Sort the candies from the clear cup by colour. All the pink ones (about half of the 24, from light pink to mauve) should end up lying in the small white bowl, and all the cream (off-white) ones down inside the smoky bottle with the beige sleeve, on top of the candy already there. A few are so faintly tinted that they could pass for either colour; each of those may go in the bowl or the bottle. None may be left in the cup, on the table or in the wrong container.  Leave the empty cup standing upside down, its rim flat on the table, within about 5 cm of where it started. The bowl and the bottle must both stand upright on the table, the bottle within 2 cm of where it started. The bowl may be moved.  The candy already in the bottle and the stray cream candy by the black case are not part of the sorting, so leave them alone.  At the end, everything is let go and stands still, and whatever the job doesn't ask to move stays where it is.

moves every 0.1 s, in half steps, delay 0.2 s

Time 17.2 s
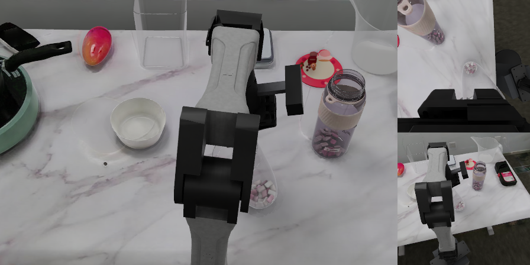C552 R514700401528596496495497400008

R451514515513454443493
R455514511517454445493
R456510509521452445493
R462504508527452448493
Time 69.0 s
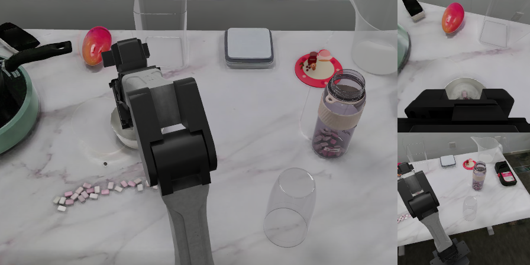C552 R466730435482583553595501531024

R498488498
R500488498
R498452502510500503500
R496416508518500507500
R513382485511484491500
R530352462505468476500
R549360447498440460500
R559376444499420452500
R568406430491404450500
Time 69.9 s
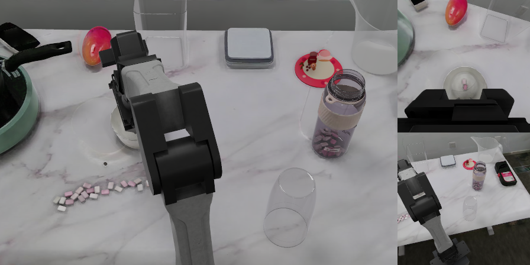C552 R469721427485588544592497538024

R572426424485394451500
R558452428480392461500
R546472433474392469500
R517512457479422481500
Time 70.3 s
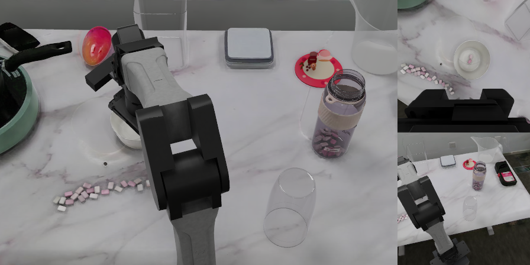C552 R480713409493598521564489576024

R492546474483452489500
R483552485490476495500
R487550489490488497500
R493532490494494498500
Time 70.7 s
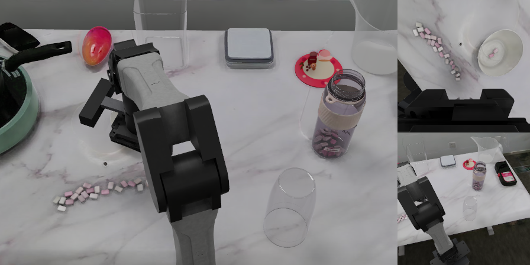C552 R482717401498600505533496594024

R494522494
R492514492
R494510492500498500500
R496502494
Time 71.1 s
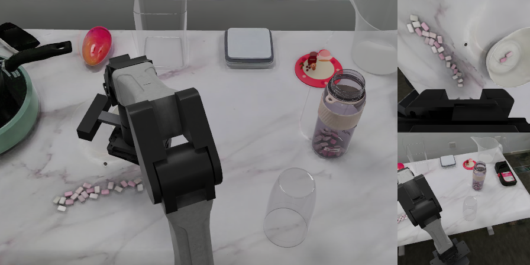C552 R481725400499600501531499595024

R498498496
R498496496
R498496496
R500496496
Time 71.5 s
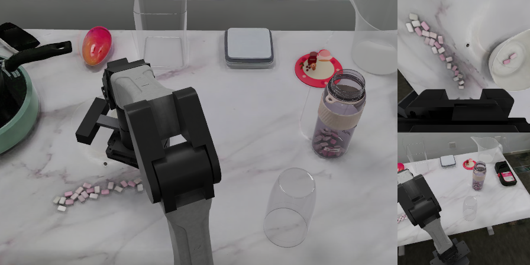C552 R480726400499600500530500595024

R500494496
R500494496
R500494498
R500494498
R500494498
R500494498
R500494498
R500494498
R500502494500506500500
R498510492498514500500
R493524490498514500500
R492538492498512500500
R491544489494508498500
R493540486494506498500
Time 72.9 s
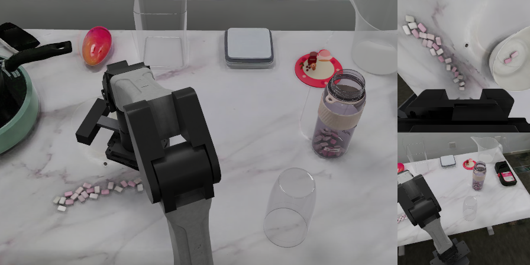C552 R480728399499600501535500594024

R494528492
R496520498
R498514500
R498510500
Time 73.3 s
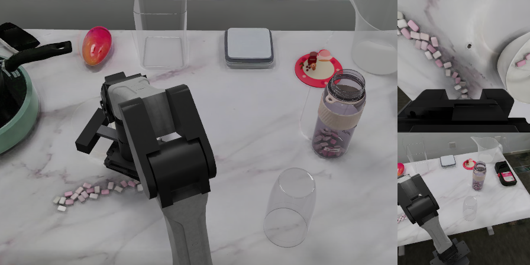C552 R479734398500600499537501593024

R500506498
R498504498
R500504500
R500504500
R500504500
R498504500
R498504500
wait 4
R500504500498500500476
R500504500498500498476
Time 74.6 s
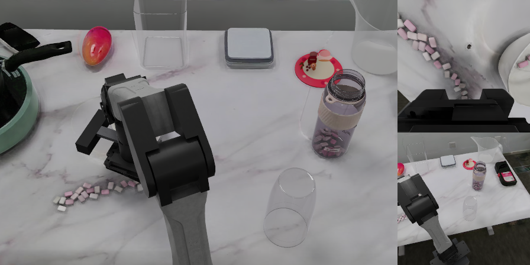C552 R479735398500600499538501593024

R500504500500500498488
R500504500500500500489
R500504500498500500489
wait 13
R499474510510500503490
R493446518520500507490
R494402528521502509490
R492358539521504509490
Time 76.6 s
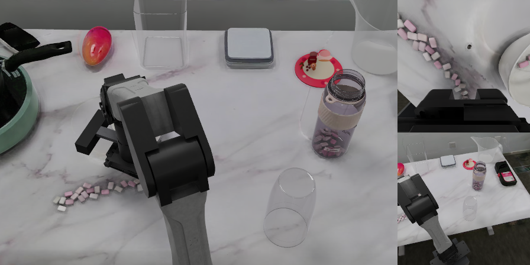C552 R479735398500600499538501593012

R499324554523512511490
R510310566531520512490
R540312560535536514490
R565318554537548514490
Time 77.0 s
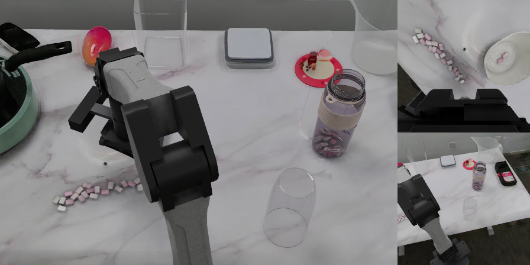C552 R478717401499600501539499592012

R593332551541562516490
R607344548545570515490
R627362540545578515490
R638374532547584515490
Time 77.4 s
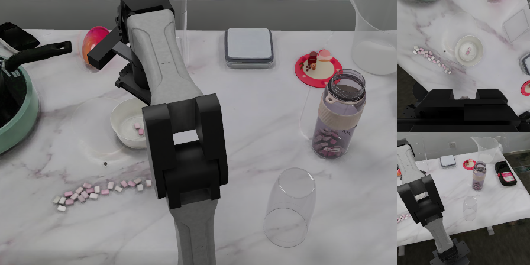C552 R488693411496599516562490578012

R648388521547588515490
R651396511547588513490
R654400501549588511490
R656404491551586509490
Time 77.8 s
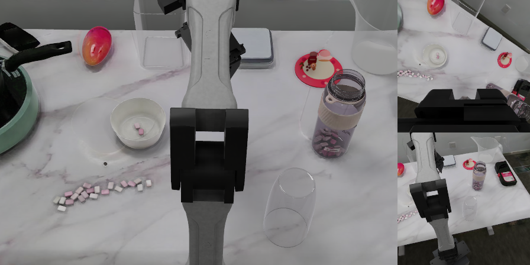C552 R512679419502594535590483540012

R657412477549586509490
R658414464549586507490
R656428457547584507490
R652442455547582509490
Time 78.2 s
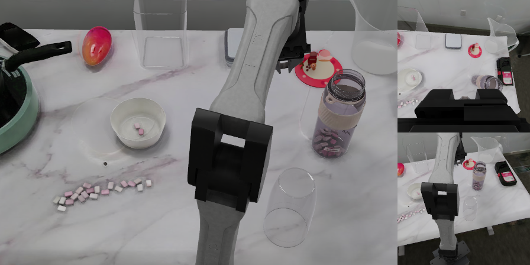C552 R540672421517585549598485491012

R601478476533562510490
R550516497517542515490
R504530508507520516490
R497530512503512512490
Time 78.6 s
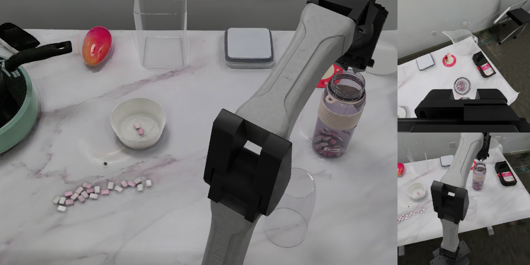C552 R565669418536576554587494450012

R494522506500506508490
R494508504
R492498500
R492494498
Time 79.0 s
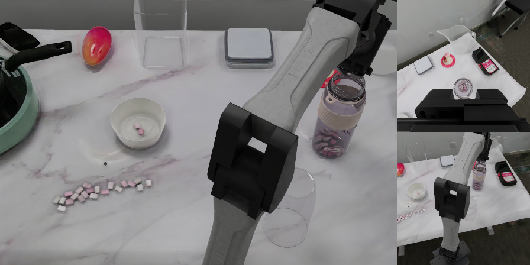C552 R566674420535578552583499444012

R494494498
R494494496
R494494496
R494494496
R494490496
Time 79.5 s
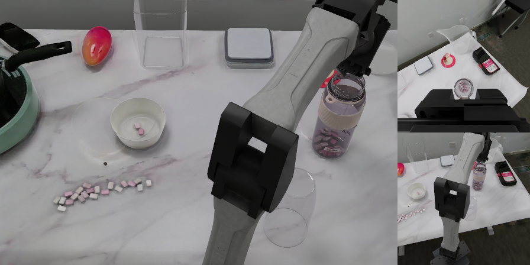C552 R566675420535578552583500444012

R494490496
R496490496
R496490496
R496490496
R496490496
R496490496
R498490502
R502490506
R509494521
R518498535
R520512539
R520524533
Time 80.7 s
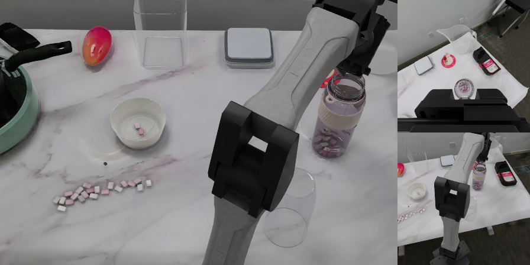C552 R566675422535578552583500444012

R515518523
R509514513
R502514506498500500516
R500516502496498502516
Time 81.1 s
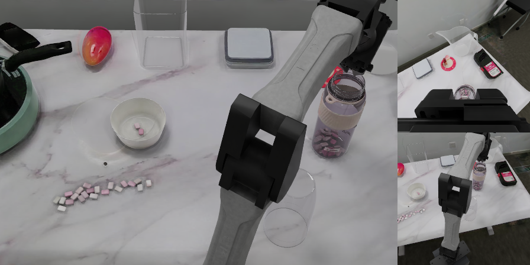C552 R569678426535577553583500444012

R502512500496500502515
R502510500
R502510500
R502510500
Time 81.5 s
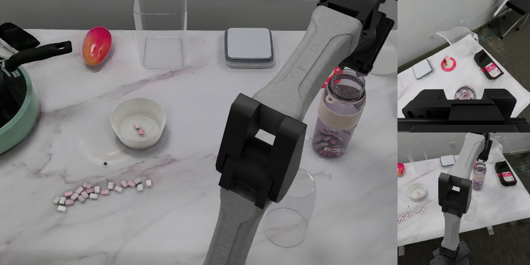C552 R569678427535577553583500444027

R502508500
R502508500
R502508500
R502508500
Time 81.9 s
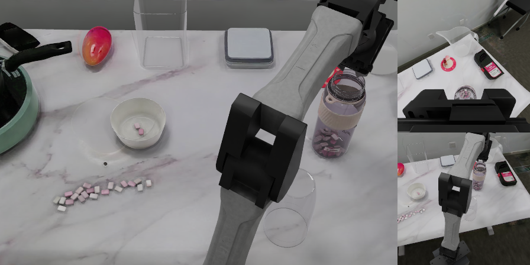C552 R569679427535577553583500444027

R502508500
R502508500
R502508500
R502506500
hold
R502494500
R502494500
